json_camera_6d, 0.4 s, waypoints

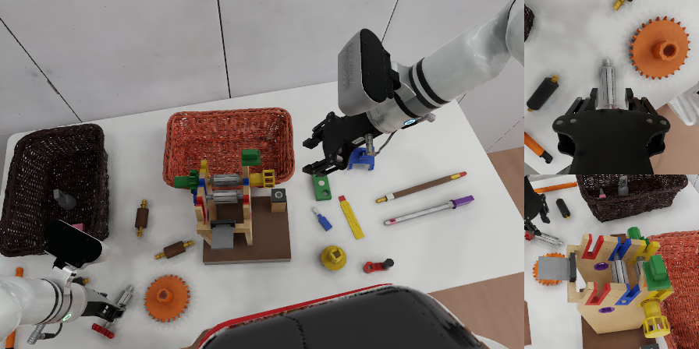R 81 -31 570, -53 34 77, 6 -90 44, 41. L -288 243 674, 4 35 94, 90 40 -19, 37. Camera 792, 0 -45 -89
{"right": {"position": [0.081, -0.031, 0.570], "rotation": [-0.845, -0.278, -0.456, 0.058, -0.897, 0.439], "gripper": 0.041}, "left": {"position": [-0.288, 0.243, 0.674], "rotation": [0.443, -0.847, 0.296, 0.896, 0.402, -0.189], "gripper": 0.037}}

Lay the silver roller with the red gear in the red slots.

{"right": {"position": [0.081, -0.031, 0.570], "rotation": [-0.845, -0.278, -0.456, 0.058, -0.896, 0.439], "gripper": 0.040}, "left": {"position": [-0.296, 0.256, 0.691], "rotation": [0.398, -0.866, 0.304, 0.916, 0.358, -0.179], "gripper": 0.037}}
